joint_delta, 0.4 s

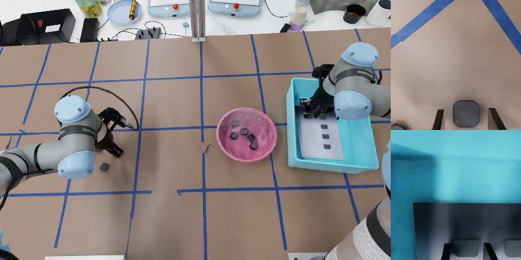R joints 73 -64 109 -134 -90 -12, 576 -412 25, -1 0 -100, -11 -99 0, 34. L joints -81 -104 -129 -37 91 45, 455 315 23, 1 0 -100, -59 -81 0, 42. Camera 167 -10 806, 42 4 -91, -2 -100 -5

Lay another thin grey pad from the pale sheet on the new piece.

R500506502493500502501 L500492499509500500500
